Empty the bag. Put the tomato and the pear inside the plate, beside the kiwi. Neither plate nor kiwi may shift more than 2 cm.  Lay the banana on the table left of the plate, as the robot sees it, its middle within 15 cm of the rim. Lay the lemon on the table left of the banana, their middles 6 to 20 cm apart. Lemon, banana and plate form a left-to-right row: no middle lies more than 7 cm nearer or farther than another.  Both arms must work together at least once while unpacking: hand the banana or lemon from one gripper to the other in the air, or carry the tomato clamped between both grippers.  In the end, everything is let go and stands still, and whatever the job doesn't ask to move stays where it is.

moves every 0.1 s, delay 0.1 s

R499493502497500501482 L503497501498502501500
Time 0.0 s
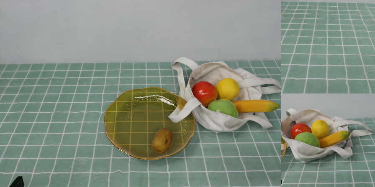C546 R575594299493523597600508506100 L433601295503539592600495498100

R499487504494500503482 L506493501495504503500
R497473511488501506491 L513485503491509505500
R496463516483502508500 L519478506488513507500
R494462524481502508500 L523476509488515506500
R493466528481503508500 L524478511488516505500
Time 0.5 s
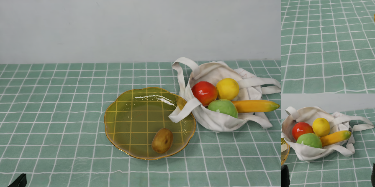C546 R575588302492535594599513503082 L435598296508547588600500491100

R494477523485502506500 L520484509491513504500
R495482526486503506500 L520485510492513503500
R495484531484504505500 L522485513491515502500
R495485531486503504500 L521486513492515502500
R494488534486504505500 L524485515494516501500
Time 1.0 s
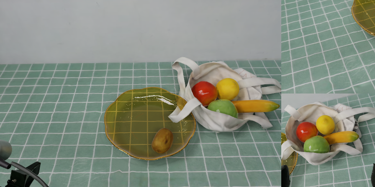C546 R572576314491557582597524494082 L444590301520561577595506471100

R494493537485503504500 L527485516494516500500
R494495536485503504500 L525486517494515500500
R493499537486504504500 L525487518495515500500
R493503539486505505500 L527488519495516500500
R493505540486505505500 L528488519496516499500
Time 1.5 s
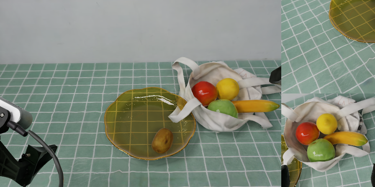C546 R569574330491573568595527484082 L453584308533567566587505451100

R493509540485505504500 L528489520497516498500
R493513539485505504500 L528490520497517498500
R493516538486505504500 L529490521497517498500
R495512526490503502500 L522493514498512498500
R495515525490503502500 L523494514499512497500
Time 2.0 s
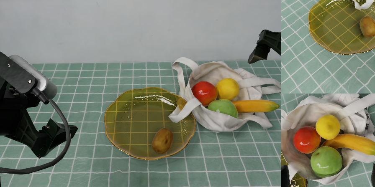C546 R567579345491584553592528472082 L461581316545570555576503435100

R495519527489504502500 L525494517499513496500
R495523532488505503500 L529493521499516496500
R496518523491504502500 L523494515500512497500
R496520521491504502500 L524495516500513496500
R496524522490505502500 L528495519501514495500
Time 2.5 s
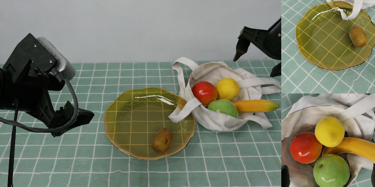C546 R565588357491591540589525463082 L469580324555570546564501423100

R495527524489505502500 L530495522501515494500
R496528521489504502500 L533496524502517493500
R497526517490504502500 L535497526503518492500
R498520513493503501500 L532498522503516493500
R499514509495503501500 L532499523504516492500
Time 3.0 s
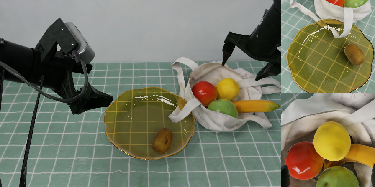C546 R563599366491596527587521455082 L479580334566565536548500412100

R500509506496502500500 L532500523505516491500
R500506504497502500500 L530500521505514492500
R501503503 L527500518505512492500
L524499515504511492500
L521499512503510493500
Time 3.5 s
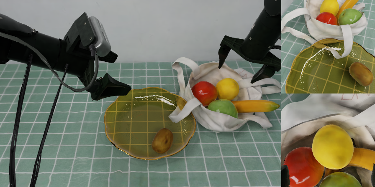C546 R562604369491597522585519451082 L490582346578557526530503405100

R501498500 L519499509503508494500
R501498500 L516498506502507494500
L514498504502506495500
L513498503501505495500
L512497503501505495500
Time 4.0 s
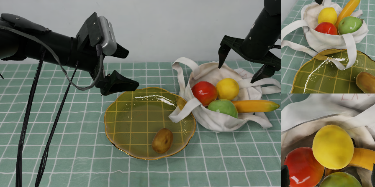C546 R562604369491597522585519451082 L495584350582552522522506403100

L512497503501505495500
L512497503502505495500
L511497501501504496500
L509496499500503496500
L507496498499502497500
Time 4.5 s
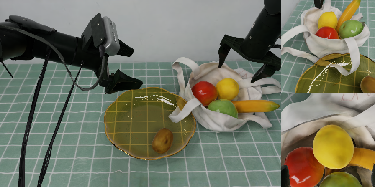C546 R562604369491597522585519451082 L497584353584549520519508402100

L506496497499502497500
L506496497499502497500
L506496497499502497500
L506496497499502497500
L506496497500502497500
L505496498
L503497499
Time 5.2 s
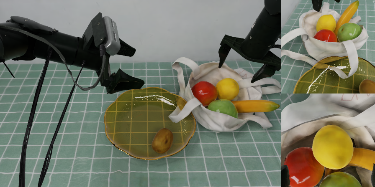C546 R562604369491597522585519451082 L498584352586548519518507402100

L502499499
L502499499
L502499499
hold
hold
L502499499
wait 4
R498508501499498498500
R497515502498497495500
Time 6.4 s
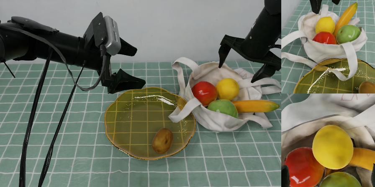C546 R562604369491597522585519451082 L498583352586547519518507402100

R496528504496496494500
R496537506495496494500
R496537507497497496500
R497532508500498497500
R498524508
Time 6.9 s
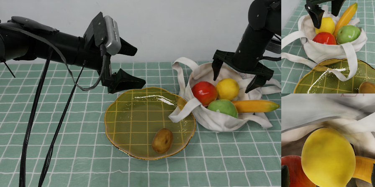C546 R562616370495599515587511453082 L498583352586547519518507402100

R498521506
R498516503
R498512502
R499507501501499499495
R499504501501499499495
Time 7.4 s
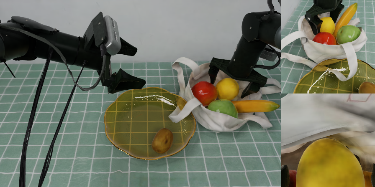C546 R562623372496599516587511453081 L498583352586547519518507402100

R499503500500499499490
R498502500500499499490
R498502500500499499490
R498501500501498499490
R498500500501498499490
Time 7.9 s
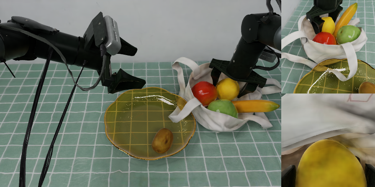C546 R562624372496599516587511453067 L498583352586547519518507402100

R498501500501498499490
R498501500501499499490
R498500500501499499490
R498500500501499499495
R498500500501498499495
